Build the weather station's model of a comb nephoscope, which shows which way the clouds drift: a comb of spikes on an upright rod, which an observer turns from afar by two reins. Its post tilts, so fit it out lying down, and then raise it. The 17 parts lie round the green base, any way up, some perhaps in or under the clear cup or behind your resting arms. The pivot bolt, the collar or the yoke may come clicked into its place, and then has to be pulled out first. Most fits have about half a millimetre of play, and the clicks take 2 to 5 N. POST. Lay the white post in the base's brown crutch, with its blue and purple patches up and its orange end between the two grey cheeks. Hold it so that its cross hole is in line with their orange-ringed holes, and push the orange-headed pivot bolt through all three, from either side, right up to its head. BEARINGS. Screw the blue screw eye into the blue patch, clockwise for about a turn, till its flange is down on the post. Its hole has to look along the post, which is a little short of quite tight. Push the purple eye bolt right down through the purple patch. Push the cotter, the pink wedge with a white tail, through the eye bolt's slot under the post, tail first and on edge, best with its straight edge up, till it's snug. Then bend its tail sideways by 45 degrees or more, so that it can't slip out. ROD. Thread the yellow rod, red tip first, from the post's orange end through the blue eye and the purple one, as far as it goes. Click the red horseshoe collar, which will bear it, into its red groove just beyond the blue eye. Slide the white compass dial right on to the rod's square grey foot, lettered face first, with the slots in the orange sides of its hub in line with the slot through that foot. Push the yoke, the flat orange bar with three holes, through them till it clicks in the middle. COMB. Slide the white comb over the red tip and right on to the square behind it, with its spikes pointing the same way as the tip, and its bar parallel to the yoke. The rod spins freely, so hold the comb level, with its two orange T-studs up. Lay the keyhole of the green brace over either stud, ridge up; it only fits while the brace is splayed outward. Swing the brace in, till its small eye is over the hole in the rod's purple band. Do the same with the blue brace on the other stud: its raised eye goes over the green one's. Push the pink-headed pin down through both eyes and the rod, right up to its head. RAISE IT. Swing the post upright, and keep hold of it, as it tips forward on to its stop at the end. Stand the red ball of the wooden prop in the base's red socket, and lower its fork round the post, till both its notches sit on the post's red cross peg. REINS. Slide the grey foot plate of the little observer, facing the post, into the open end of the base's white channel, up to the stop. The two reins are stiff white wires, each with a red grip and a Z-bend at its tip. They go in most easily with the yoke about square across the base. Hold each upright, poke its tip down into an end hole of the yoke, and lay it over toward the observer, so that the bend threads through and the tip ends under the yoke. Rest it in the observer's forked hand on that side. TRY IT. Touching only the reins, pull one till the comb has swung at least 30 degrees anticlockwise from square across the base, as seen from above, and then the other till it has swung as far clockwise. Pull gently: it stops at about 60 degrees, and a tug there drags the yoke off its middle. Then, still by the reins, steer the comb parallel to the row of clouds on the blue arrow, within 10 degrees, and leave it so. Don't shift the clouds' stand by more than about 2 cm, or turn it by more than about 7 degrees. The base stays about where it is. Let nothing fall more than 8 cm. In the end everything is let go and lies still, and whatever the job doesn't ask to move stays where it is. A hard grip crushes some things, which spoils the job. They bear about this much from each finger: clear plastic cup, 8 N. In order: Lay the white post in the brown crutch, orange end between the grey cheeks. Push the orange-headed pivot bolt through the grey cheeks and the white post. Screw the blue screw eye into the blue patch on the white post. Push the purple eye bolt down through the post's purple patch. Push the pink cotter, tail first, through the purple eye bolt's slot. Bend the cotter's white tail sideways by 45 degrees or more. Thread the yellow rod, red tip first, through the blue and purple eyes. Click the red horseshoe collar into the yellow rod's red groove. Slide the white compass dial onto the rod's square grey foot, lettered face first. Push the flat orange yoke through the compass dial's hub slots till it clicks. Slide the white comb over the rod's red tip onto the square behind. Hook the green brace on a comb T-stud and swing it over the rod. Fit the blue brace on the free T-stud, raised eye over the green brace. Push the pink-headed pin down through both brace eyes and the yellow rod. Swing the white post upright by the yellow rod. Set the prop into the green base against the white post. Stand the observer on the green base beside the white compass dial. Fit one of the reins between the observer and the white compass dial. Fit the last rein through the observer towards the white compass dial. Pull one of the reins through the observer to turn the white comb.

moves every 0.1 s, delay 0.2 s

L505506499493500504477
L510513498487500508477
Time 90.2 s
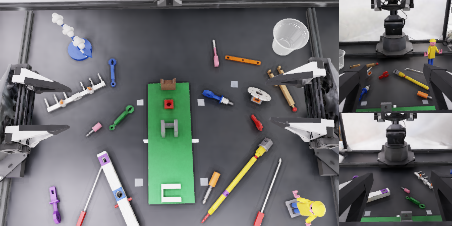C573 R539624290400496501501498600061 L454625289600495502502502400061

L513516496482500511487
L514513495481500511500
L514513495480500511500
L514513494480499511500
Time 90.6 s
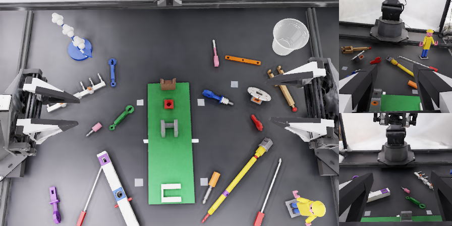C573 R539624290400496501501498600061 L457631288600506503504486401039

L513513493482499510500
L513513492482499510500
L512513492482498511500
L512514491482498511500
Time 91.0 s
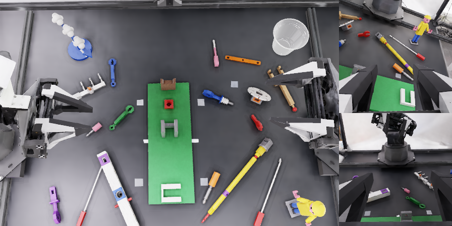C573 R539624290400496501501498600061 L461638286598522501510463408039

L512513490482497511500
L511513490482497511500
L510513490482496511500
L509513489482495511500
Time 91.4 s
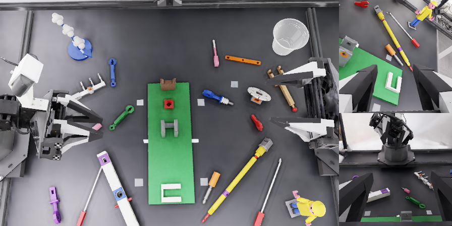C573 R539624290400496501501498600061 L464645283593537498521445419039

L509513488483495511500
L508513487483495511500
L508513487484495511500
L507513487485495512500
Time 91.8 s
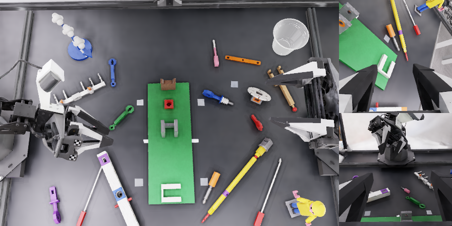C573 R539624290400496501501498600061 L466652280586551494536432437039

L507513487485494512500
L506513486485494512500
L505513485486495512500
L505514485485494512500
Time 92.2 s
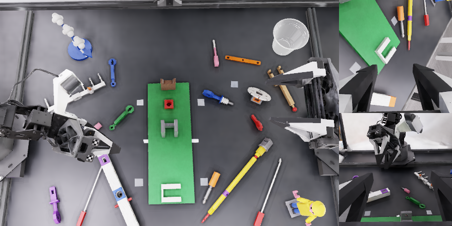C573 R539624290400496501501498600061 L468658276577563490554428456039

L504513484485493512500
L504513483485492513500
L503512483485493513500
L503512483485493513500
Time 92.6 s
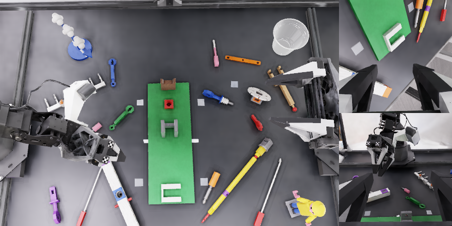C573 R539624290400496501501498600061 L469665271566573484570432476039

L502512483486492513500
L502512482486491513500
L502511482487491513500
L501512482487491514500
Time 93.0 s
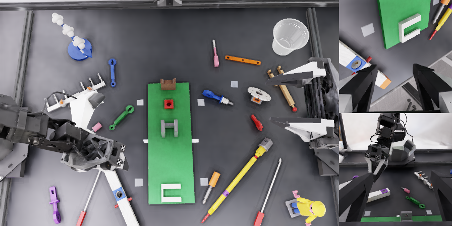C573 R539624290400496501501498600061 L469671266554581477583444496039

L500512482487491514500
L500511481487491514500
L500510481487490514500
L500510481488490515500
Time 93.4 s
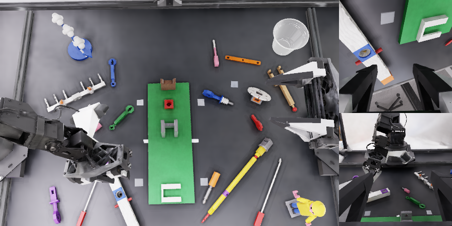C573 R539624290400496501501498600061 L469677261541586471591462515039

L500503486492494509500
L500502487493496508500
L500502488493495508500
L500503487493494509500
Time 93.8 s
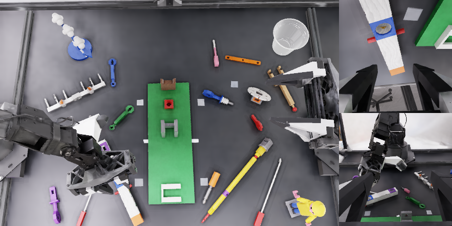C573 R539624290400496501501498600061 L468682256530588464593480529039

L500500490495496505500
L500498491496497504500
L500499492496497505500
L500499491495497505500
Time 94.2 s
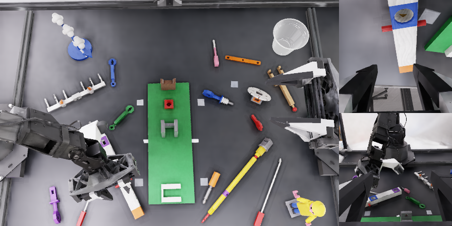C573 R539624290400496501501498600061 L468685253524589461593491537039

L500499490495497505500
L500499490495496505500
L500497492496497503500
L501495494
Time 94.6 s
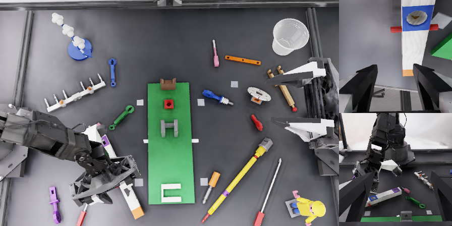C573 R539624290400496501501498600061 L468687251519589458591500542039

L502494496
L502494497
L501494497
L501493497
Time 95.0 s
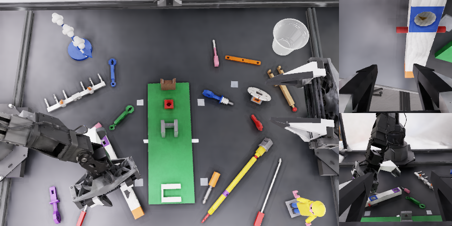C573 R539624290400496501501498600061 L468687250518588457590503543039

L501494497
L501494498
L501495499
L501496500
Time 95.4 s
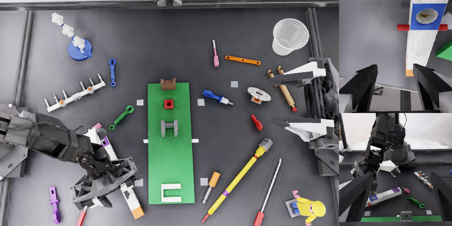C573 R539624290400496501501498600061 L467687250518588456590503543039

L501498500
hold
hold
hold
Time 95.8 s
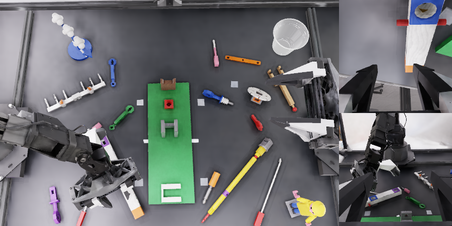C573 R539624290400496501501498600061 L468686250518588456590503543039

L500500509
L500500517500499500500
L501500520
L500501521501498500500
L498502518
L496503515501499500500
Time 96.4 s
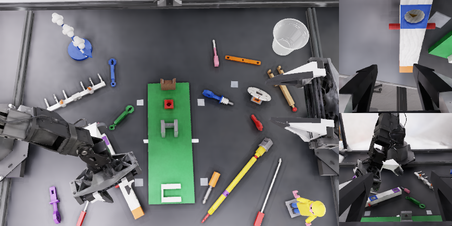C573 R539624290400496501501498600061 L469685253519588456590502544039

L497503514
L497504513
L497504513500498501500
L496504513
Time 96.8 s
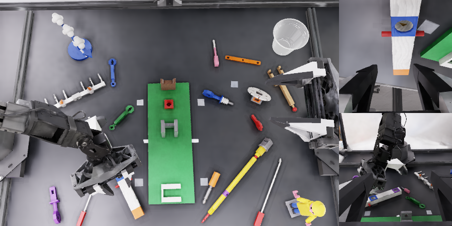C573 R539624290400496501501498600061 L469685257520588456590501544039

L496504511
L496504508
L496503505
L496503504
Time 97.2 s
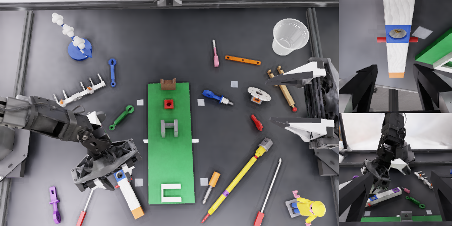C573 R539624290400496501501498600061 L469685260521587456589501546039

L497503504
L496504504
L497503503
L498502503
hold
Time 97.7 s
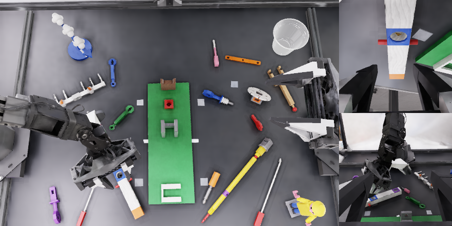C573 R539624290400496501501498600061 L468685260521588456589502546039

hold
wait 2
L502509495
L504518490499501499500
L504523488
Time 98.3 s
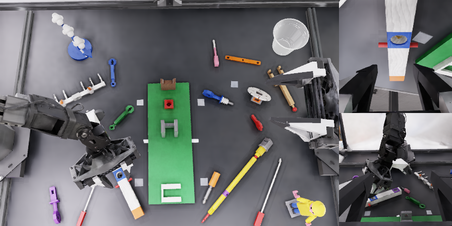C573 R539624290400496501501498600061 L468685261521588456589502546039

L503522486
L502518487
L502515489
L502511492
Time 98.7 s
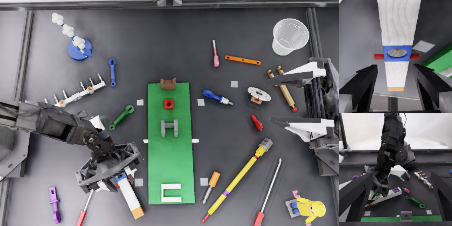C573 R539624290400496501501498600061 L470692258522587456589501546039

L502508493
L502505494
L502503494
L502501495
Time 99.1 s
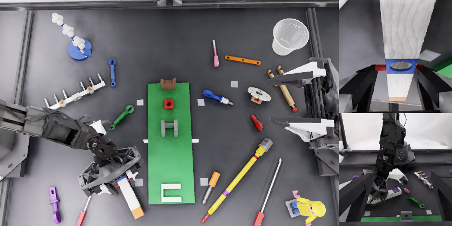C573 R539624290400496501501498600061 L470695257521587456589502546039

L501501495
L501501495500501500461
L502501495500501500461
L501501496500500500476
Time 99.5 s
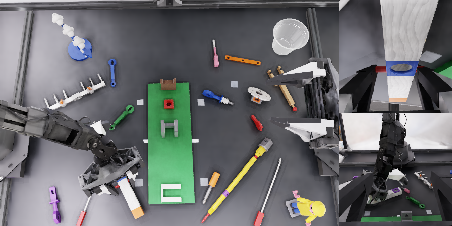C573 R539624290400496501501498600061 L470695257521587456589502546032

L501501498500500500477
L500500498500500500477
hold
L500494500
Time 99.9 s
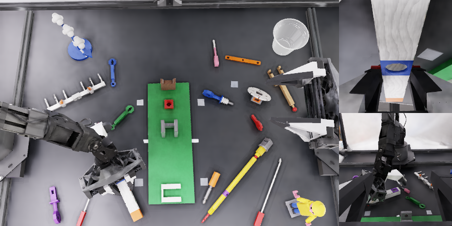C573 R539624290400496501501498600061 L470695256521587456589501545024

L500487500
L500479500
L502471500
L502471500
L502473500
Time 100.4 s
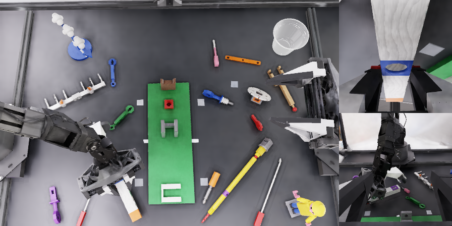C573 R539624290400496501501498600061 L470692256520588456589503546024

L502481501
L502488501
L503492501
L503493501
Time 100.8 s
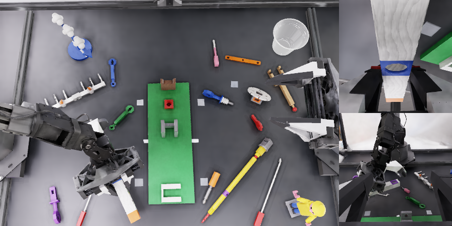C573 R539624290400496501501498600061 L470686256520588456589503545024

L502493501
L502495501
L502497501
L501499501
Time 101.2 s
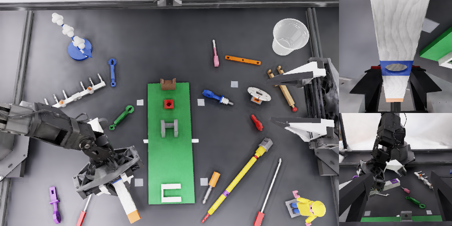C573 R539624290400496501501498600061 L470685256521587456589502545024

hold
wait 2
R495507501494500496469
R490514501487501491469
R487518501483502488481
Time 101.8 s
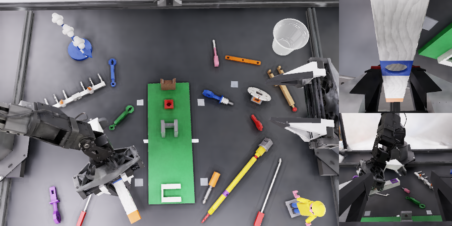C573 R539624290400496501501499600054 L470684256521587456589501545024

R486517501481502488500
R486516499481502489500
R486516498482502489500
R487516497481502489500
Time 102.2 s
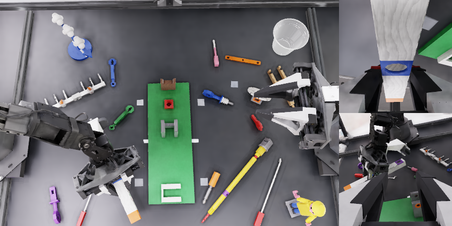C573 R535632291401512504506518598029 L470684256521587456589501545024

R487516497481503489500
R488516497482504489500
R489515496482504489500
R490516496482505489500
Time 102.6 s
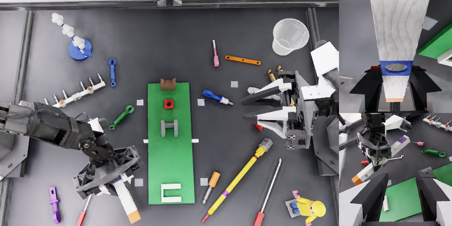C573 R532640290404528503514538591029 L470684256521587456589501545024

R490515496482506489500
R491515497482507489500
R492515497483508489500
R492515496484508488500
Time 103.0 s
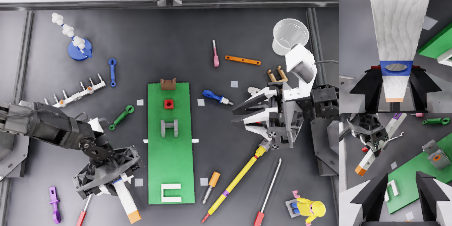C573 R529647288410543500526555579029 L470684256521587456589501545024

R492515495486507488500
R493515495487506489500
R494515493487506489500
R494515491486507489500
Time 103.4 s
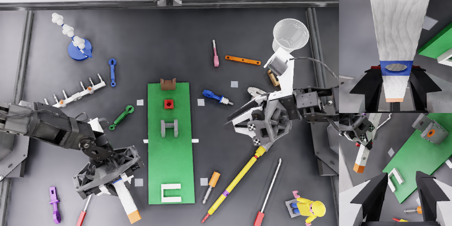C573 R527655287418557498545566561029 L470684256521587456589501545024

R495515491485508489500
R496514490485507489500
R496514490485508488500
R496513490485509488500
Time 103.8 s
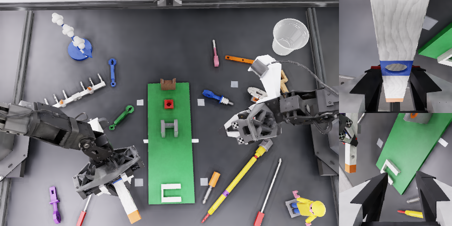C573 R526662285428569495561566543029 L470684256521587456589501545024

R496514490485509488500
R497514490486509488500
R497513490486510488500
R498512490486510488500
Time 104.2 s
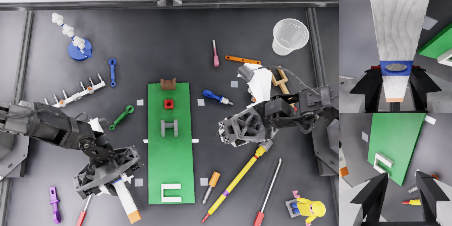C573 R526669282440579489576561523029 L470684256521587456589501545024

R498512490486511488500
R499512490487511488500
R499512489487511487500
R499511489488511487500
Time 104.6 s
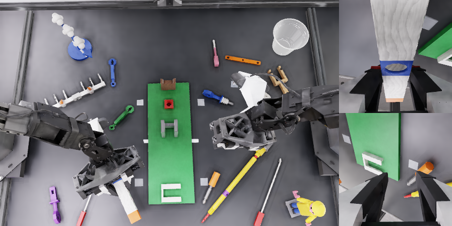C573 R526676278452586482587549503029 L470684256521587456589501545024

R499511489488511487500
R500510489488511487500
R500510489488512487500
R499505493492508492500
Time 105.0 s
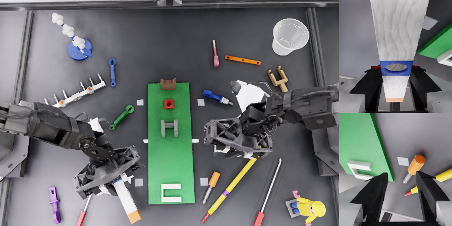C573 R526682275465590476593531483029 L470684256521587456589501545024

R499503494494507493500
R499503494494507492500
R499503493493507492500
R499500495495505495500
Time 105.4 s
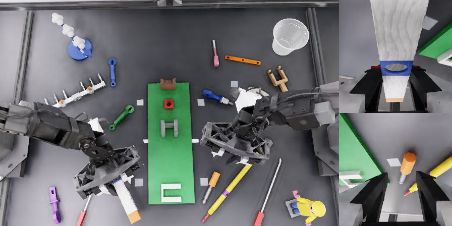C573 R527686272474592470594517471029 L470684256521587456589501545024

R499499496496505496500
R499500496496505495500
R499500495495506494500
R499501494494506494500
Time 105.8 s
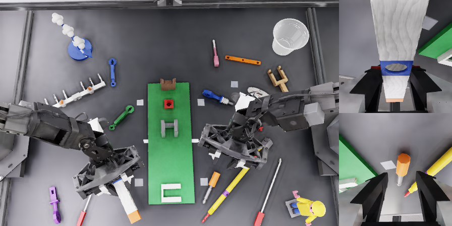C573 R527688271480592467593507464029 L470684256521587456589501545024

R498499496496505496500
R498497498498503499500
R498495500
R498494500
